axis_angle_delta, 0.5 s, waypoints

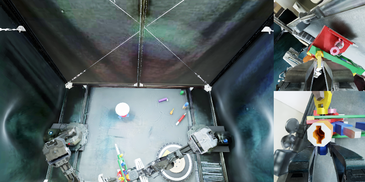R -243 37 59, -23 63 -74, 94 34 0, 20. L -271 115 99, 30 -83 -46, 66 53 -53, 6. Camera -213 27 1238, 44 -1 -90, 1 -100 2

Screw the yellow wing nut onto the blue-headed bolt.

right position: 0.1 0.1 0.0; rotation: 0.93 -0.14 0.35 0.1; gripper: 0.7
left position: 0.0 -0.1 -0.1; rotation: 0.32 -0.83 -0.46 45.7; gripper: 0.0
